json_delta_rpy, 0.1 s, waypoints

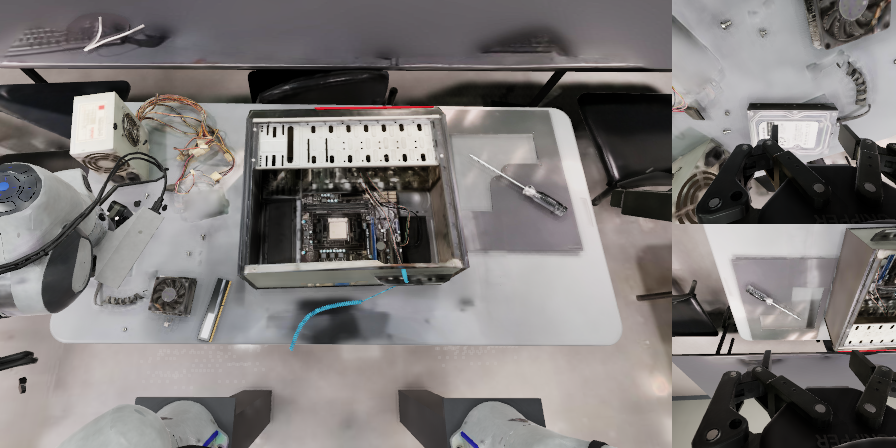R 348 -373 397, 48 0 -87, 0 100 1, 88. L 359 452 100, 8 20 -98, -92 40 1, 71. Camera 169 20 797, 33 -1 -94, 1 -100 1

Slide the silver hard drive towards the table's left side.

{"left": {"position": {"x": 0.7, "y": -6.3, "z": -26.0}, "rotation": {"roll": -6.5, "pitch": 2.9, "yaw": -0.6}, "grip": 0.79}}
